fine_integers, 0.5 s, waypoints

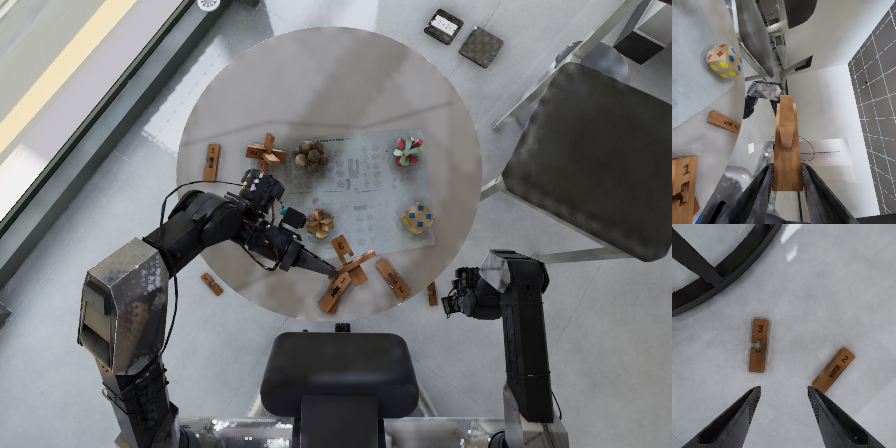R 219 -354 94, -2 -6 -100, 22 -97 6, 45. L 308 21 596, -43 -89 -15, -17 -9 98, 25. Camera 302 0 1161, 15 2 -99, 0 -100 -2
21935,-35380,9431,30601,3467,-432,4490,30787,2095,59553,16621,-4842,-2409,2473

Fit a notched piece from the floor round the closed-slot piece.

21021,-32060,6160,31094,2008,-1796,4586,30489,1820,59186,16158,-6229,-1654,0
